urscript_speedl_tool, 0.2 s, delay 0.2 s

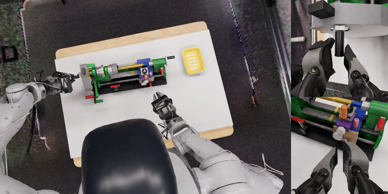R 49 1207 188, -49 34 80, 85 0 52, 7. L -324 1213 265, 64 61 46, 15 49 -86, 13. Camera 1361, 0 99 15, 100 0 0

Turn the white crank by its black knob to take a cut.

speedl(in_tool([0.000, 0.000, 0.000, 0.00, 0.00, 0.00]), a=5) # right
rq_move(241) # right
speedl(in_tool([-0.010, 0.025, 0.010, 0.00, 0.00, 0.00]), a=5) # left
rq_move(242) # left
